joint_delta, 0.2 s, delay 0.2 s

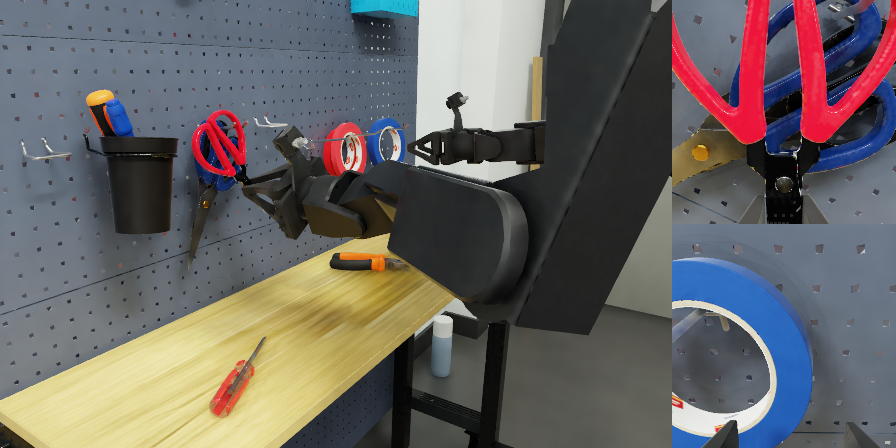R joints -18 25 8 -64 -24 11 -3, 585 -342 193, 99 12 -9, 12 -99 0, 44. L joints 14 -8 -34 79 52 35 28, 530 154 190, 98 21 3, 17 -86 48, 16. Camera -44 625 348, 64 -72 -28, -75 -67 0

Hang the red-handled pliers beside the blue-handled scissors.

R500500500500500500500501 L517508503456506481513484
